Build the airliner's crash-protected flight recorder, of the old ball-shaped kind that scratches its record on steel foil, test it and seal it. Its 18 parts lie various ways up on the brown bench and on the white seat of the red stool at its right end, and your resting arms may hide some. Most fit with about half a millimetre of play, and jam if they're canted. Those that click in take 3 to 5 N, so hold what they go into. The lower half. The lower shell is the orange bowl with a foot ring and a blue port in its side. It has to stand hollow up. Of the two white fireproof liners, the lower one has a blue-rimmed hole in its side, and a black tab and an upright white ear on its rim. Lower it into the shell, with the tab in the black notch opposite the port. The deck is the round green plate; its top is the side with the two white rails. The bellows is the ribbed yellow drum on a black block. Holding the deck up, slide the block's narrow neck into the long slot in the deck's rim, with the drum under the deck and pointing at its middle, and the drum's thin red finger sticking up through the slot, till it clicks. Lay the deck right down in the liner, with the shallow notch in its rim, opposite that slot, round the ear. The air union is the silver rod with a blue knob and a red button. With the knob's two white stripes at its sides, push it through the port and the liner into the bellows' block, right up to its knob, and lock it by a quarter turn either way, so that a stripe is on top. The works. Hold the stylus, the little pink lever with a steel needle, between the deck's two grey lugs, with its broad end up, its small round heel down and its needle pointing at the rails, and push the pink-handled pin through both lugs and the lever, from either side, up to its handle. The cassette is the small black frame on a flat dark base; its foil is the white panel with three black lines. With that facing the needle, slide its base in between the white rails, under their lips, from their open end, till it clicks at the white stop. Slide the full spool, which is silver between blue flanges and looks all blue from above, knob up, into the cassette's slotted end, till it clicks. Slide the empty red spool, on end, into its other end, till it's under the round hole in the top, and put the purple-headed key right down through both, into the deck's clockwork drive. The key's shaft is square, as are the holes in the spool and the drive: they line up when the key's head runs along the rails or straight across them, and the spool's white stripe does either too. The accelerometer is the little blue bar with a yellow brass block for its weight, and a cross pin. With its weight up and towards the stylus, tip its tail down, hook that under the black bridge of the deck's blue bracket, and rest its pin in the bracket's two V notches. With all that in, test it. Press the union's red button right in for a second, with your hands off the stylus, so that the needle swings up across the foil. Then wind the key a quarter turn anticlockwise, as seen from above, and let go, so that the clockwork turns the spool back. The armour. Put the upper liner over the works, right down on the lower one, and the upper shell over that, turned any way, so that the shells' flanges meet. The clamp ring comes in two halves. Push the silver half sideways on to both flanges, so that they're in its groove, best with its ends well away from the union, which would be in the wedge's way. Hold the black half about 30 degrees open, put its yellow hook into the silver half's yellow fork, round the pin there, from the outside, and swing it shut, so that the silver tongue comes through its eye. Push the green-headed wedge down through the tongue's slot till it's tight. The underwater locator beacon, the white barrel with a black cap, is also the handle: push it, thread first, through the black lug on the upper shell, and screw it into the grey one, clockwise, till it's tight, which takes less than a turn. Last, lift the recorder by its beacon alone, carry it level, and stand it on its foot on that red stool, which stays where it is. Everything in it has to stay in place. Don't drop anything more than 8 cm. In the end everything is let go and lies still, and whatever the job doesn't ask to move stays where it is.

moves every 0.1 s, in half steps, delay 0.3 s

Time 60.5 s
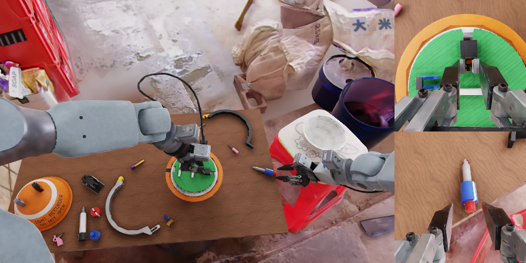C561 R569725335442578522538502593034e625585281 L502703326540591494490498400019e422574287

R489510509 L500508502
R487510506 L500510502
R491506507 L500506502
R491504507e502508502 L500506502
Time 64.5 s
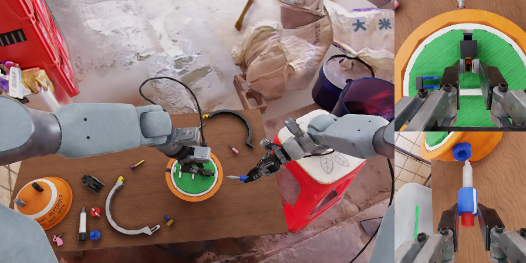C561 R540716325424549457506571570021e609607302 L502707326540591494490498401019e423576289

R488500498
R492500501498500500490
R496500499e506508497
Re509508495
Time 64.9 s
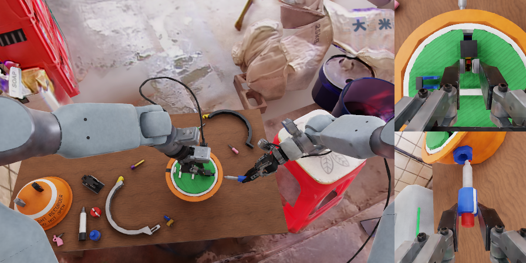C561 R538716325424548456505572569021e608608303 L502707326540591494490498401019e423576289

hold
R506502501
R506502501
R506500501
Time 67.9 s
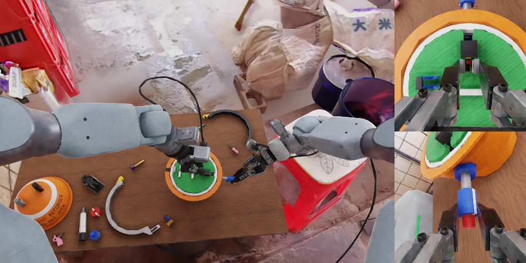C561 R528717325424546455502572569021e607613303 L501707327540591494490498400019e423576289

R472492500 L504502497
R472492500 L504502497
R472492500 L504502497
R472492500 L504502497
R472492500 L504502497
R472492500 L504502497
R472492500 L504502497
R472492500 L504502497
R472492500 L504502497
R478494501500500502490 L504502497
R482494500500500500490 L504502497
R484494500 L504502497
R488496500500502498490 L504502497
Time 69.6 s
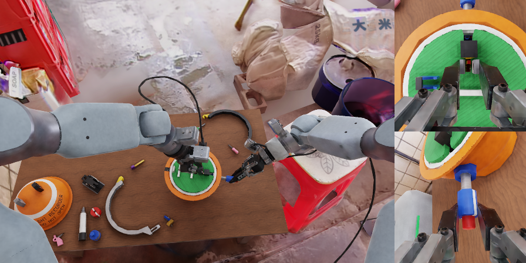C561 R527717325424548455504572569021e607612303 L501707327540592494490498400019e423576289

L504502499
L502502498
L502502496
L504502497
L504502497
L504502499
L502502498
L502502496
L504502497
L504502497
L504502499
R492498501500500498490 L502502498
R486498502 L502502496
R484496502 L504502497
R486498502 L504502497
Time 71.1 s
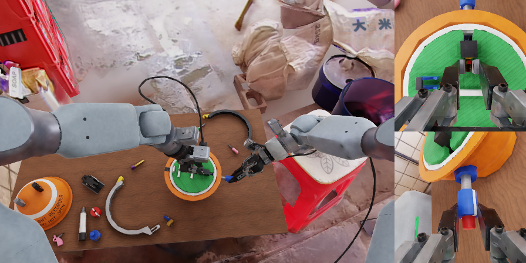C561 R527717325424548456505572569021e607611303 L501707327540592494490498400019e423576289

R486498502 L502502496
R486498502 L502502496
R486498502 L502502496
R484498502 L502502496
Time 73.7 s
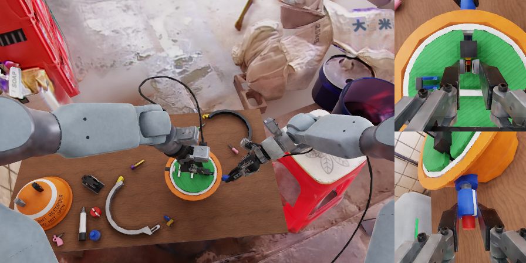C561 R525717325425549456506572569021e607611303 L501707327540591495490498400019e423576289

R512500502
R508500501
R506498503
R506498503
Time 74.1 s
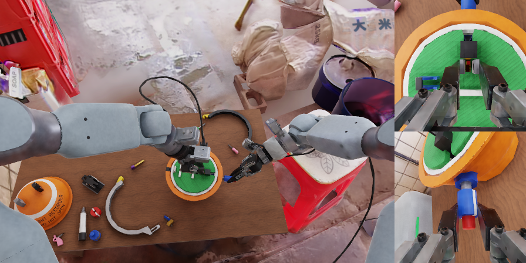C561 R526717325425548455505572569021e608611303 L502707327541591494490498400019e423576289

R506498503
R506498503
R506498503
hold
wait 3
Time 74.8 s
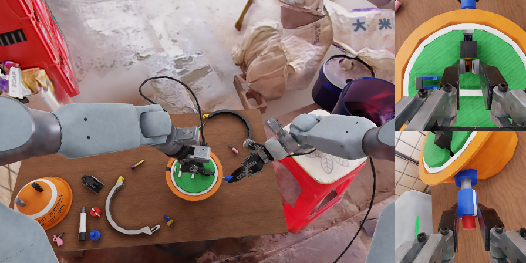C561 R527717325425549455505572569021e608611303 L502707327541591494490498400019e423576289

R496498501498500498490
R490496503
R490498501
R484500500
R480500501
R480498501
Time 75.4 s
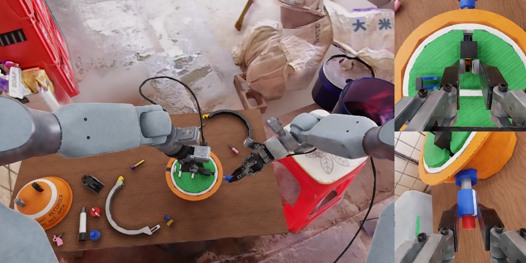C561 R527716325425549455506572569021e608611303 L502707327541591495490498400019e423576289

R480498499
R478500501
R480500501
R484498500
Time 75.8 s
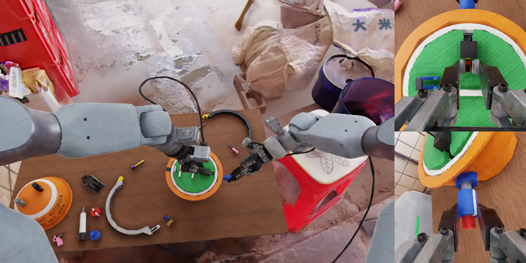C561 R526716325425549455507572569021e607611303 L502707327541591495491498400019e423576289

R486498498
R486500498
R488500498
R488498498
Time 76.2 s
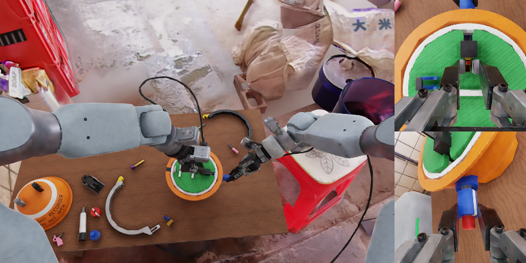C561 R525716325425549455507572569021e607611303 L502707327541591495491498400019e423576289

R488498498
R492500499
hold
hold
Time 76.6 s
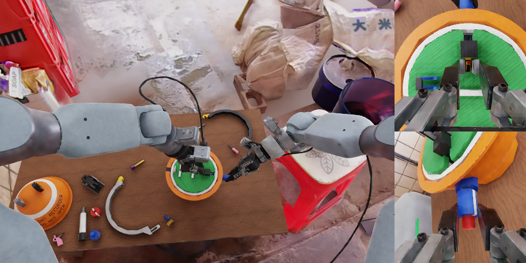C561 R524716326425549455507572569021e607611304 L502707327541591495491498400019e423576289

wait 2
R498500500508500497490
R498500500518500498490
R502500500527500497490
R502500500533500498490
R502500500535500496490
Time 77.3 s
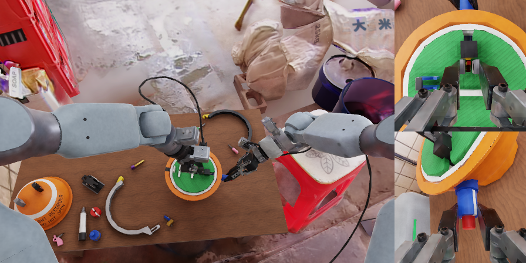C561 R523716326426553458507568573021e608608303 L501707327540591495491498400019e423576289

R502498500535502496490
R504498501537502497490
R502498500536500499490
R502498500534500498490
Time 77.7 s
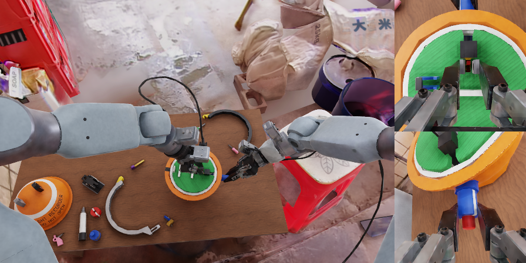C561 R523717326428563472508548587021e613602298 L501707327540591495491498400019e423576289

R502498500535502496490e539490465
R502498500537502497490e539494463
R502498500534502498490
R502498500534500498490
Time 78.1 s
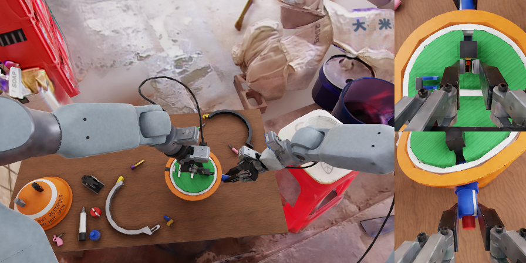C561 R523717326429570490508523597021e619597292 L501707327540591495491498400019e423576289

R502496500536500499490
R502496500536502499490
R502496500534502498490
R502496500534500498490
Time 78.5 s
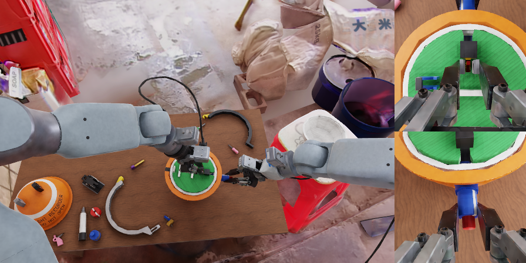C561 R523717327431572508508496600021e625596287 L501707327540591495491498400019e423576289

R502496500534500498490
R502496500534502498490e523524481
R502496498536502499490e522530483
R502496498536502499490
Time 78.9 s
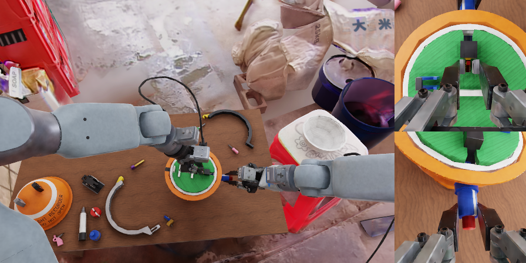C561 R523717327433569526507471595021e628598284 L501707327540591495491498400019e423576289

R502496498534502498490
R502496498533500498490
R502496498533500498490
R502496498528502500490
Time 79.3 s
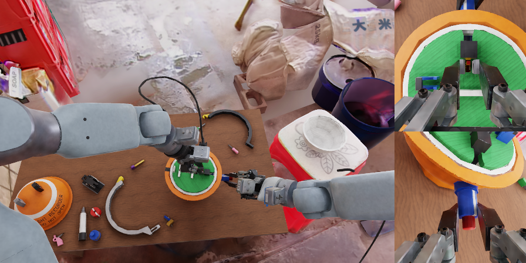C561 R523717328435562544507447584021e630603283 L501707327540591495491498400019e423576289

R500498498522500501490
R500498498512500502490
hold
hold
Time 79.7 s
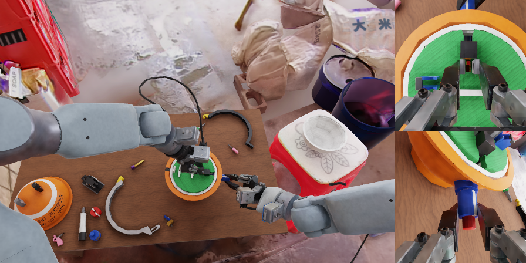C561 R523717328436553556506431572021e629607284 L501707327540591494491498400019e423576289

hold
hold
hold
R500498500500500500516 L500500500500500500514
R500500500500500500516 L500500500500500500514
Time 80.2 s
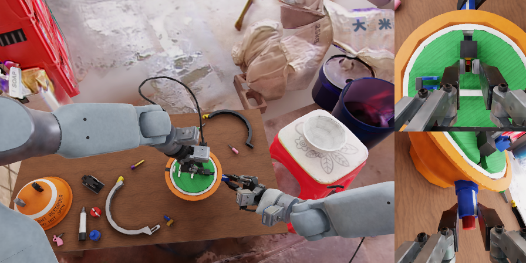C561 R523717328436552556507430571021e629609285 L501707327540591494491498400019e423576289

R500500500500500500513 L502498500500500500512
R504506501 L505492507
R520492486 L493470507
R536478472 L477448505
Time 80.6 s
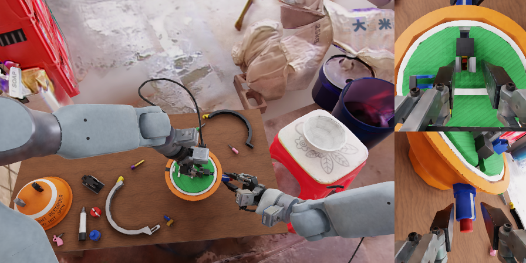C561 R523716328435551556507430571035e630608283 L501708326539592494491497400031e422575288

R537456477490508497494 L459452493500488500500
R528440487482514496494 L447466477496480501500
R515436496488512498500 L451478470494482501500
R507450507486512496500e526478443 L454486468494480501500
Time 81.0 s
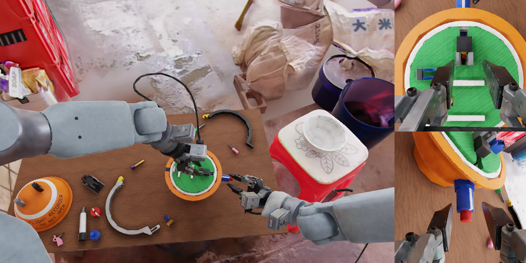C561 R528712324437554556507432573034e634605277 L496701326540592495494497400031e419572284

R508464517478516495500e515480462 L449496461494476501500
R501458524484514498500 L451500459494478501500
R502474529482512498500 L449500459492476501500e469482456
R504490533476512497500 L445498459492474503500e470480450
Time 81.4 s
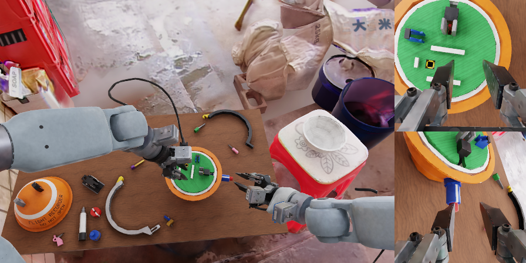C561 R531703325445564554513443581030e640597266 L486698318539592497510492401031e410568275

R506492535482510496500 L450500465494478503500
R507492539483510494500 L454502466496476501500
R509498539474514495500 L444506465496470503500
R505494537484510496500 L459506471496478503500
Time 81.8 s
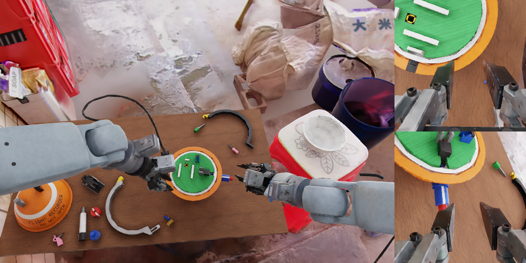C561 R532700330450572548520456587030e638593266 L476698310538592498526487404031e403566266

R507496539483512494500 L459508475496476503500e488488466
R509500539473518492500 L445512473495466505500e487484458
R506494535484510496500 L460508479498478504500
R508498535484510496500 L466510482498480504500
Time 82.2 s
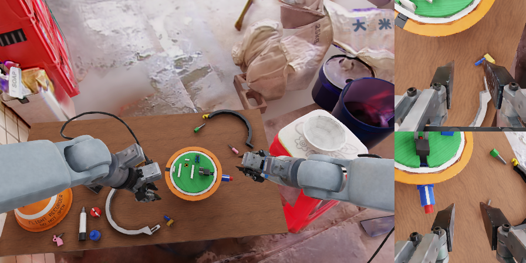C561 R533700335457581539527471592030e634588271 L467700304536593502544485412031e397566257

R511504538473518492500 L452518484497468508500
R509496554473522488500 L445524477497464510500e501486478
R509496556473522488500e423450553 L446524479497464508500e508482485
R509500552475522489500e412448553 L442524480497464508500
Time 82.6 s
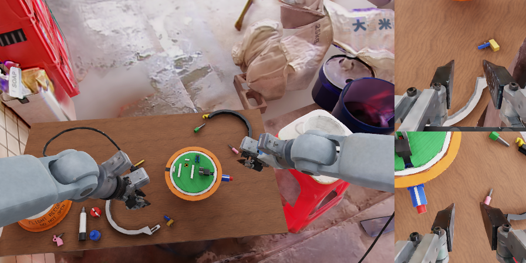C561 R535700342464589528536485592030e626583278 L458703299531595507563485424031e394565251

R519502555476524485500 L444524483497464508500
R516516548475526487500 L448524483495464507500e501496494
R508528547477526489500 L445524485495464507500e504496501
R508550535477526491500e404498556 L441524486495466507500
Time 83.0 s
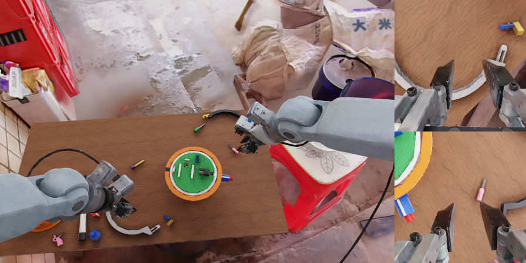C561 R536700351475596514551500586030e611577289 L447708296523597512581488443031e394563248

R506564531479526491500e398506555 L445524487495464507500
R516544520487516490500 L466514496499478504500
R513544512491512493500 L464516495498480504500
R503554508491516495500e444520529 L449522491495468505500
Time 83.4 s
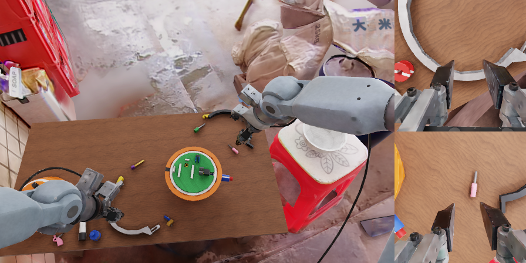C561 R537708358483598502566510574030e597577298 L437713293514598513594491467031e393564247

R502542502492510497500e439504522 L437522490493462505500
R508514503 L438520484491464505500
R507500505 L430516483491464505500
Re466482500 L430514481490464503500
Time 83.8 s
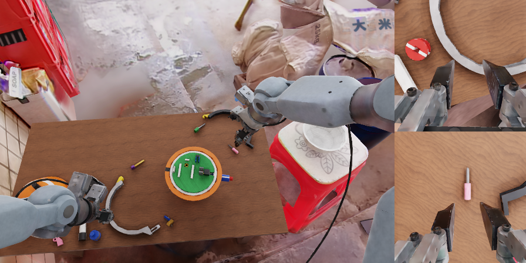C561 R537717359486599497572513568030e587579304 L429717291509599512599492488031e391566246

Re458480501 L455506492494480503500e506494503
R506500503 L453502492494482503500e509490505
L442504480488472500500
L449504485492478501500
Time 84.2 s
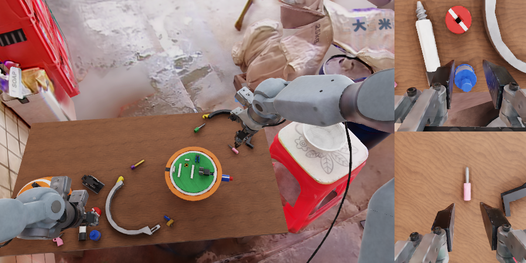C561 R538717359486599497573512568030e582578305 L418720288505600507599495510031e390566245

Re470486498 L449500489494480501500
Re466486500 L444500479488474500500
L447500487490480501500e510492513
L455498490492484501500e514492516
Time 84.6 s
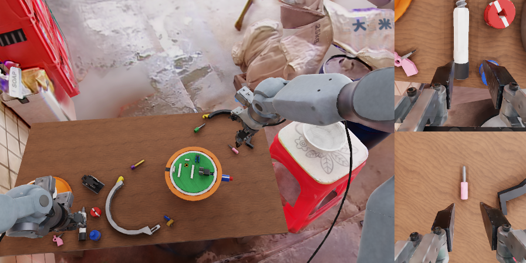C561 R538717359486599497573513567030e579577305 L409721284505600499596496526031e391565245

L458500484492482501500
L459500487492484501500
L467500490494488501500
L478502495498492500500
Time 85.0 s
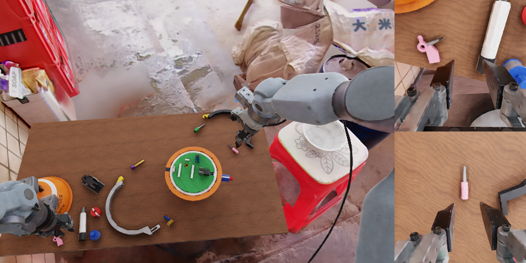C561 R538717360486599497573512567030e577576305 L400720281505600493592498540031e392564246

Re486494498 L485500494496494499500e510496515
Re486494498 L485500494496492499500e514494520
L482500496498494502500
L485502494498494502500
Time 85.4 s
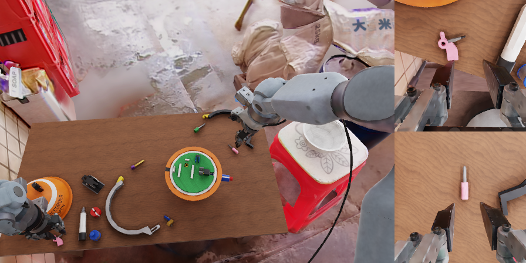C561 R538717359486599497573513567030e576575304 L396720279506599489589499546031e393565247

L486500496496494499500
L484500496496494499500
L486500498e510496513
L494500497e510496513
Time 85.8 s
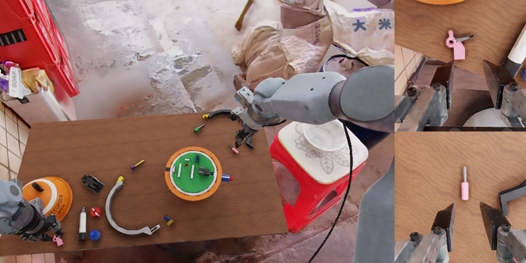C561 R538717360486599497573512568030e575575304 L393720278507599487587500549031e394564250

L494500497
hold
hold
hold
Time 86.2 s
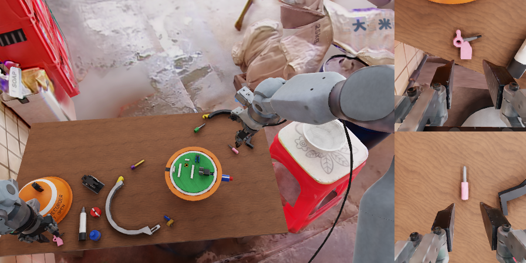C561 R538717360486599497573512567030e574575304 L392720278507599487586501550031e395564252

L498516502500500500495
L498528500500502500495
L500524498
L500520500
L500518502
L500516498
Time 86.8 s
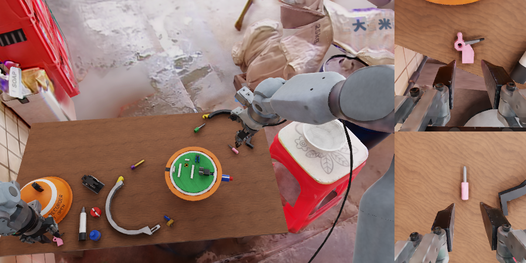C561 R538717360486599497573512567030e574575304 L391724277507599486587501550027e394567253

L500510500
L498510500
L498512500
L500514498
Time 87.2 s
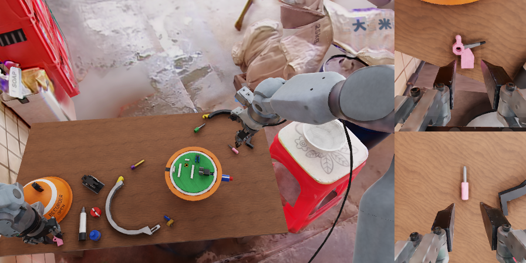C561 R538717360486599497573512567030e574575304 L392727277507599486587501550027e392569254

L500512500
L498506500
hold
L500500502500502500472
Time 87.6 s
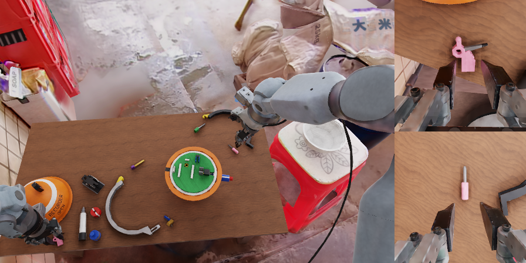C561 R538717360486599497573512567030e574575304 L392730277507599487587501550027e392571254

L500500502500502500472
L500500502500500500484
L500500500500500500486
L500500500500500500486
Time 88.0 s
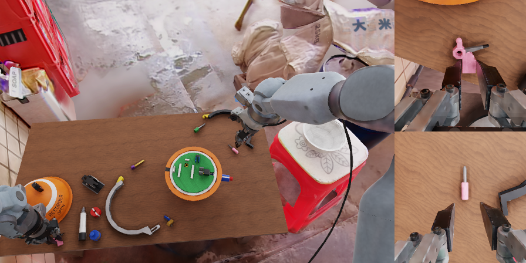C561 R538717360486599497573512567030e574575304 L391730277507599487587501549014e391571255

L500500500500500500486
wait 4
L506476503500504500490
L509450505502506500490
L531446526504518501490
L550454535502530500490
L563466540502536498490e549466530
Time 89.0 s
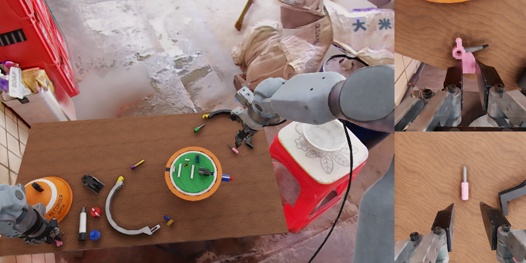C561 R538717360486599497573512567030e574575304 L392725278506599487588501547014e394568255

L561474542504536499490e551470539
L538490521502522500490
L536494517500520500490
L543492526500530500490
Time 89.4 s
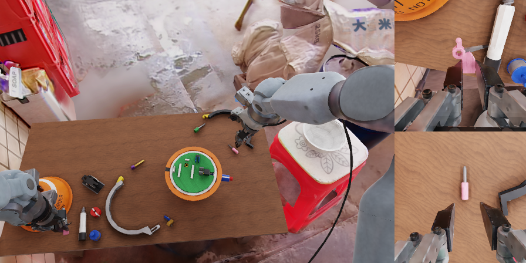C561 R538717360486599497573512567030e574575304 L402717285503599488597500525014e401561257

L550494533502538498490e551486543
L549498528500536498490e560486550
L542500521500536500490
L543502526500536500490
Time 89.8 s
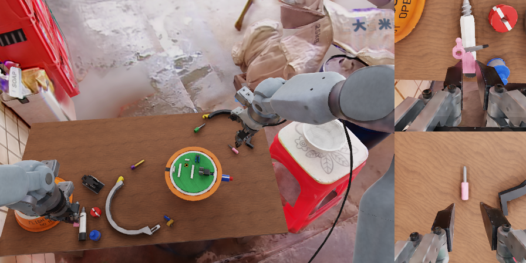C561 R538717360486599497573512567030e574575304 L410716290501599489600500505014e407559262

L545502526500536500490e551496539
L545500528500536500490e561494540
L541500525500536502490
L541502525500536500490
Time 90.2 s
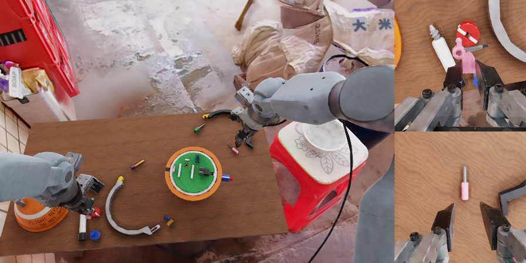C561 R538717360486599497573512567030e574575304 L418716295498599489598500479014e416558270

L545502526500536500490
L543502528500536500490e539502523
L545502530500536500490
L543502530500536502490
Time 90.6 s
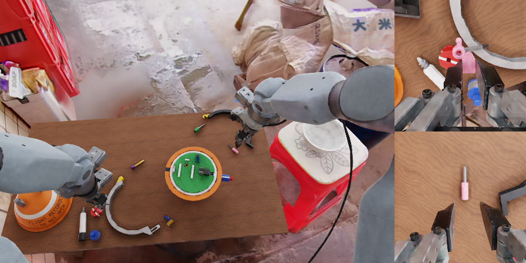C561 R538717360486599497573512567030e574575304 L425716300493599490589501454014e426557276

L548506532498536502490
L552510533498536500490e515516522
L556516537498536500490e511524526
L558518536498532500490
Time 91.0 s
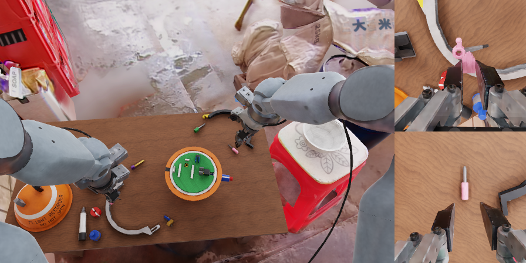C561 R538717360486599497573512567030e574575304 L433716306490599492573502432014e433558280

L537512525500520500490
L530514520500516502490
L530516520498518502490e498524518
L534516518498518500490e490526517
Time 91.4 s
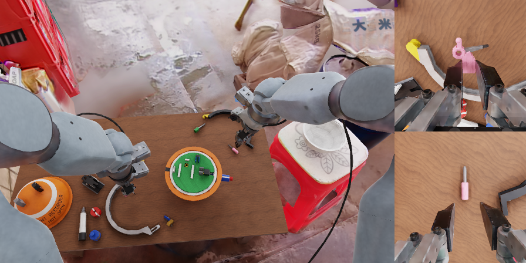C561 R538717360486599497573512567030e574575304 L442719312488599494557501418014e437562285

L526512515500512498490
L517514508500508500490
L509516505
L506516503e489520511
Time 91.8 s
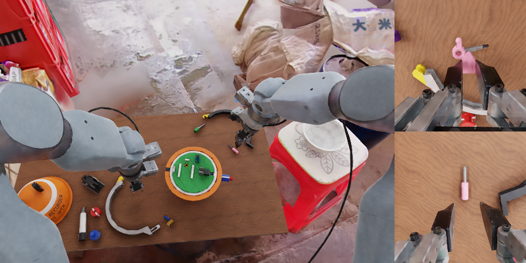C561 R538717360486599497573512567030e574575304 L446722316486599495547502412014e437566288

L503514504500504500490e483518508
L506514503
L506514501
L504512502
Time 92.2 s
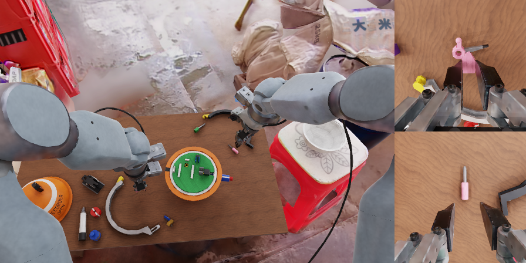C561 R538717360486599497573512567030e574575304 L448725317486599495544502410014e437569290

L504508502498502500490
L502504500
hold
hold
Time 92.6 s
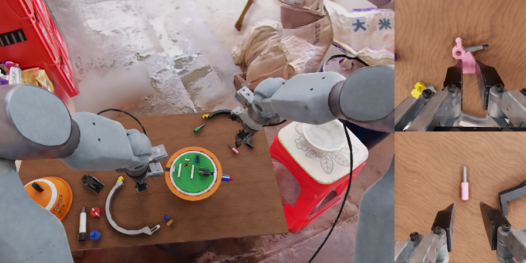C561 R538717360486599497573512567030e574575304 L448727318486599494544501410014e437571291

hold
L500506498
L500510498
L500512500
L500512502
